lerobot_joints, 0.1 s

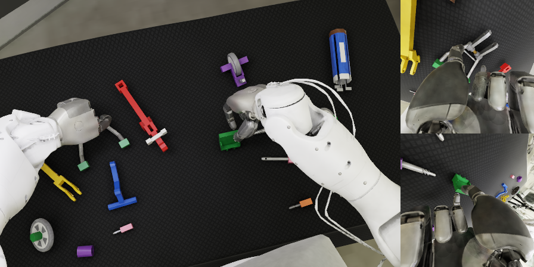R joints 37 -23 52 88 -113 53 -34, 453 -75 55, -30 21 -93, -94 8 33, 14, tips -40 -85 193, -38 -106 193, -20 -77 100, 0 -78 94, 18 -84 82. L joints 99 -35 -55 59 -129 -41 19, 558 271 52, 43 12 -89, 31 -95 2, 71, tips -53 57 197, -52 141 198, -22 77 101, -3 78 96, 16 84 85. Camera 239 62 940, 25 -6 -97, -24 -97 0
{"right_j1.pos": 36.9, "right_j2.pos": -23.4, "right_j3.pos": 52.0, "right_j4.pos": 88.4, "right_j5.pos": -112.7, "right_j6.pos": 53.1, "right_j7.pos": -33.9, "right_grip.pos": 15, "right_thumb_x.pos": -39.5, "right_thumb_y.pos": -85.2, "right_thumb_z.pos": 193.1, "right_index_x.pos": -37.8, "right_index_y.pos": -106.2, "right_index_z.pos": 193.3, "right_middle_x.pos": -20.2, "right_middle_y.pos": -77.0, "right_middle_z.pos": 100.2, "right_ring_x.pos": -0.5, "right_ring_y.pos": -78.4, "right_ring_z.pos": 94.3, "right_little_x.pos": 17.7, "right_little_y.pos": -84.3, "right_little_z.pos": 82.0, "left_j1.pos": 98.9, "left_j2.pos": -34.9, "left_j3.pos": -54.6, "left_j4.pos": 58.7, "left_j5.pos": -129.2, "left_j6.pos": -41.2, "left_j7.pos": 18.6, "left_grip.pos": 75, "left_thumb_x.pos": -52.7, "left_thumb_y.pos": 56.8, "left_thumb_z.pos": 197.0, "left_index_x.pos": -52.1, "left_index_y.pos": 141.0, "left_index_z.pos": 197.6, "left_middle_x.pos": -22.1, "left_middle_y.pos": 76.9, "left_middle_z.pos": 101.4, "left_ring_x.pos": -3.5, "left_ring_y.pos": 78.4, "left_ring_z.pos": 96.0, "left_little_x.pos": 16.0, "left_little_y.pos": 83.7, "left_little_z.pos": 84.9}

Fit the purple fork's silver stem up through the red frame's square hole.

{"right_j1.pos": 37.8, "right_j2.pos": -23.4, "right_j3.pos": 53.0, "right_j4.pos": 88.8, "right_j5.pos": -111.7, "right_j6.pos": 54.8, "right_j7.pos": -34.6, "right_grip.pos": 17, "right_thumb_x.pos": -39.5, "right_thumb_y.pos": -85.4, "right_thumb_z.pos": 193.1, "right_index_x.pos": -37.8, "right_index_y.pos": -106.1, "right_index_z.pos": 193.3, "right_middle_x.pos": -20.2, "right_middle_y.pos": -77.0, "right_middle_z.pos": 100.2, "right_ring_x.pos": -0.5, "right_ring_y.pos": -78.4, "right_ring_z.pos": 94.3, "right_little_x.pos": 17.7, "right_little_y.pos": -84.3, "right_little_z.pos": 82.0, "left_j1.pos": 98.9, "left_j2.pos": -34.9, "left_j3.pos": -54.6, "left_j4.pos": 58.7, "left_j5.pos": -129.2, "left_j6.pos": -41.2, "left_j7.pos": 18.6, "left_grip.pos": 77, "left_thumb_x.pos": -52.5, "left_thumb_y.pos": 57.1, "left_thumb_z.pos": 197.0, "left_index_x.pos": -51.9, "left_index_y.pos": 140.5, "left_index_z.pos": 197.6, "left_middle_x.pos": -22.1, "left_middle_y.pos": 76.9, "left_middle_z.pos": 101.4, "left_ring_x.pos": -3.5, "left_ring_y.pos": 78.4, "left_ring_z.pos": 96.0, "left_little_x.pos": 16.0, "left_little_y.pos": 83.7, "left_little_z.pos": 84.9}
